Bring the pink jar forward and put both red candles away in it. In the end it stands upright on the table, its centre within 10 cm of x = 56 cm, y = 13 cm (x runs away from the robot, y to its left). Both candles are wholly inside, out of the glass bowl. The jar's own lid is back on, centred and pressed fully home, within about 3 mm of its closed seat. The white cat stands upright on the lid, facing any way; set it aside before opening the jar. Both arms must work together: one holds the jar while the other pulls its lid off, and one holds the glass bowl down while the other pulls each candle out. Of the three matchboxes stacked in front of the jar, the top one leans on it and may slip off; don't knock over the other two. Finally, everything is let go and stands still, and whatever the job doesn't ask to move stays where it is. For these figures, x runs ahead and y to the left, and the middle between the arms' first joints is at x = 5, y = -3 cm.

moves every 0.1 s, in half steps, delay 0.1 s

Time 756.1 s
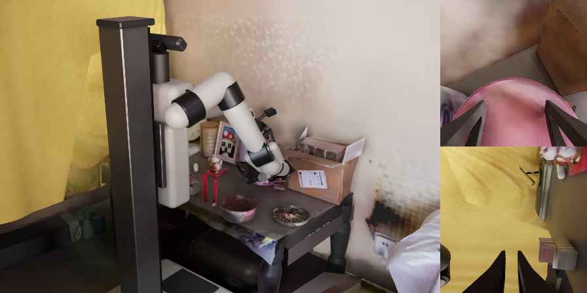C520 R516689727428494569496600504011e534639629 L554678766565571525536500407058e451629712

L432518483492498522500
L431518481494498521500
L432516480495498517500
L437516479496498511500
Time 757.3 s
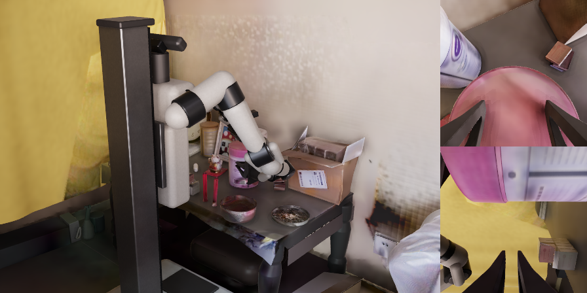C520 R516689727428494569496600504012e534639629 L530678758555580522537500407058e432637713

L478516495
L477516493
L475516495
L479516496
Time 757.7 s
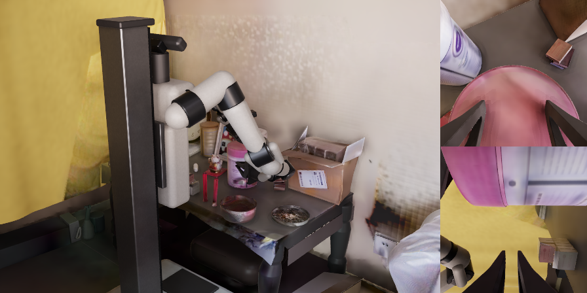C520 R516689727428494569496600504012e534639629 L528678757556580523537500407058e430639712

L483516498
L486516499
L486516499
L486516499
L486516499
L486516499
L486516499
L486516499
L486516499
L486516499
L486516499
L486516499
L486516499
L493500501
L500484500
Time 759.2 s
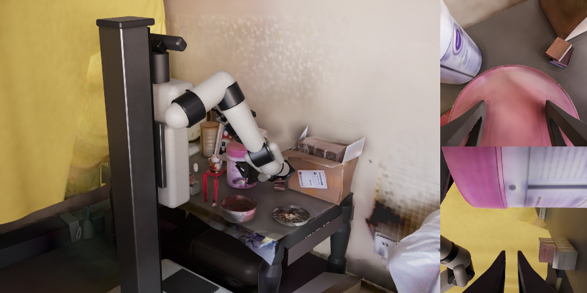C520 R516689727428494569496600504012e534639629 L528678757555580522537500407058e430639712

L516484510
L535486521
L529492517
L516500507
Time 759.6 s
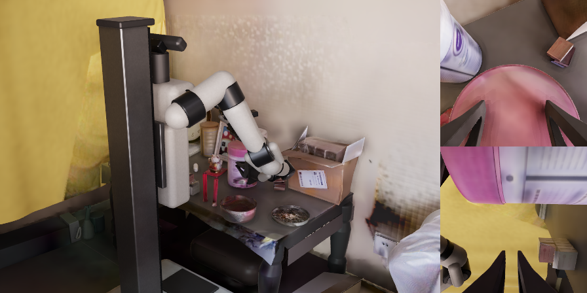C520 R516689727428494569496600504012e534639629 L530678758552583521538499408058e433637713

L505504503
L503508500
L493512498
L485518494
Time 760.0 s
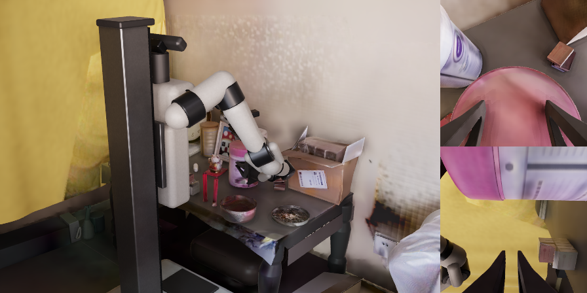C520 R516689727428494569496600504012e534639629 L531678758554581522538500408058e434637713

L477518490
L474516490
L459516484
L446516482
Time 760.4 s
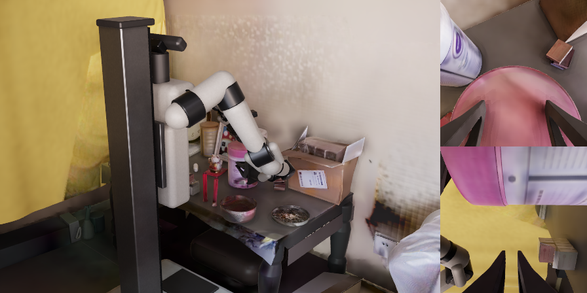C520 R516689727428494569496600504012e534639629 L528678757555580522537500407058e430639712

L432516480
L425516478
L425518478e442530473
L435518480e452526472
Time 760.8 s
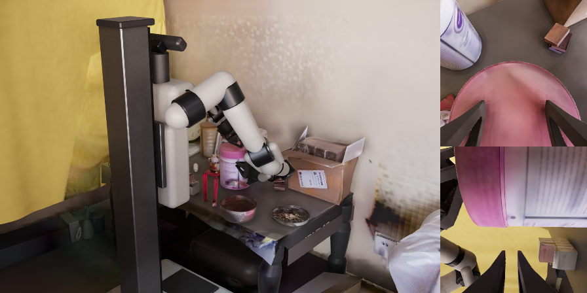C520 R516689727428494569496600504012e534639629 L518678753556580522537500407058e420643709

L500500500500500500500
L500500500
L509498505
L511494507
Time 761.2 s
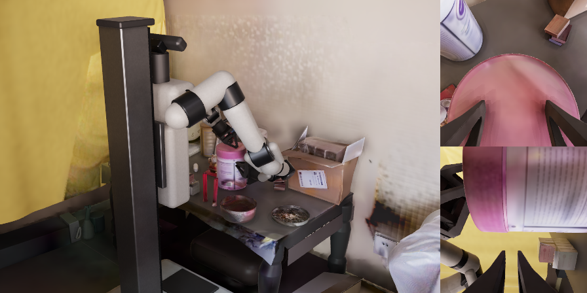C520 R516689727428494569496600504012e534639629 L514678751555580522538500407058e417645707

L515494506
L515496506
L511496504
L508496501
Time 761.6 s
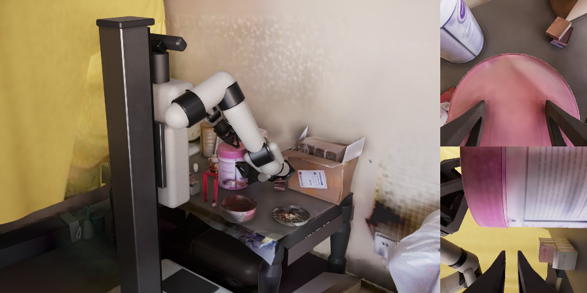C520 R516689727428494569496600504012e534639629 L515678752555580522538500407058e418644708

L508494501
L508488501501500502500
L508482501499500506500
L522482508
L541482518
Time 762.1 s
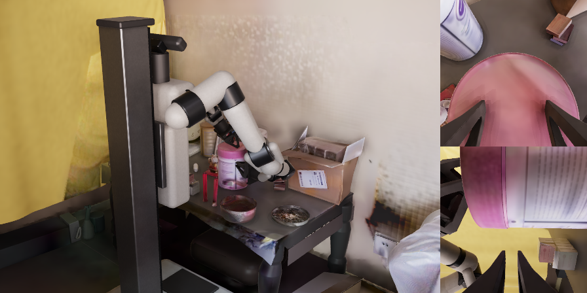C520 R516689727428494569496600504012e534639629 L515678752552582521538500408058e421644709

L549482522
L550482524505502496500
L537488517503502495500
L520494509
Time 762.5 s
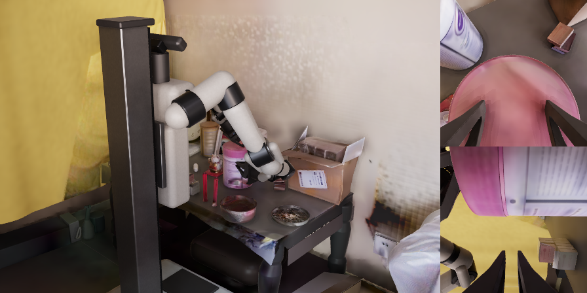C520 R516689727428494569496600504012e534639629 L522678755552583521538500407058e426641711

L508498504
L504502502
L499506498
L492510496
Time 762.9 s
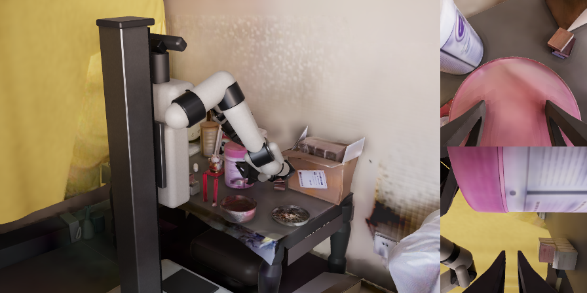C520 R516689727428494569496600504012e534639629 L523678756553582522538500407058e427641711

L485508494
L478508492
L467510488
L457510486
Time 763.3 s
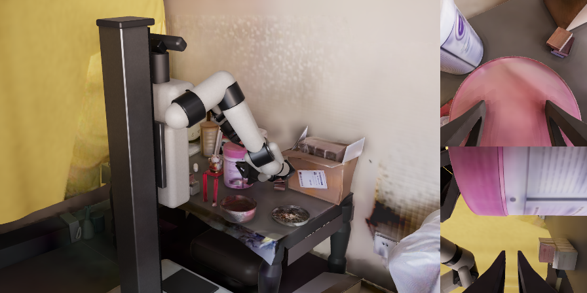C520 R516689727428494569496600504012e534639629 L521678755555580522537501407058e424642710

L451510484
L451510484
L456510487
L463510489
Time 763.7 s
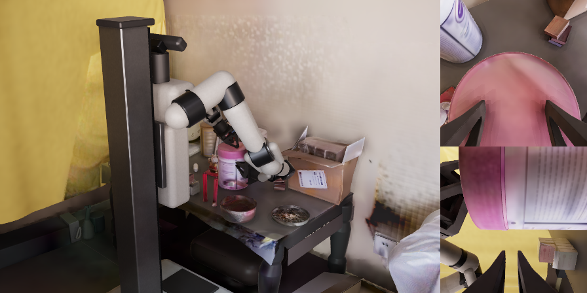C520 R516689727428494569496600504012e534639629 L514678751555580522537500407058e417644708

L468510492
L472510494
L475510495
L478510495
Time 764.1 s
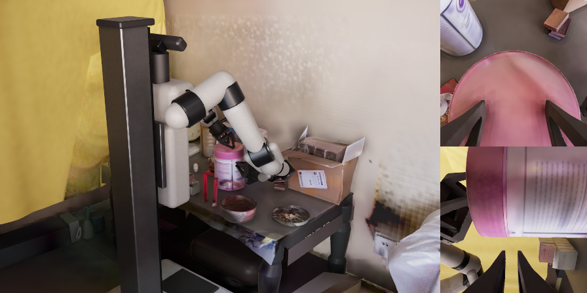C520 R516689727428494569496600504012e534639629 L510678749555580522537500407058e413645706

L479510496
L479510496
L479510496
L482510497
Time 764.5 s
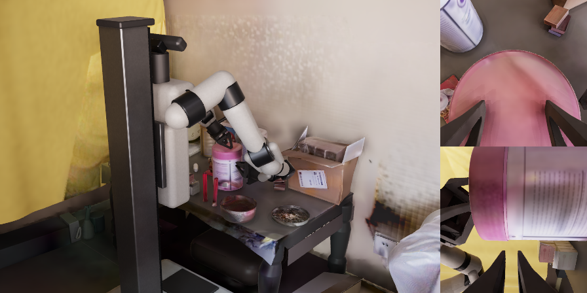C520 R516689727428494569496600504012e534639629 L508678749555580522537500407058e411646705

L483510498
L486510499
L489510499
L490510500
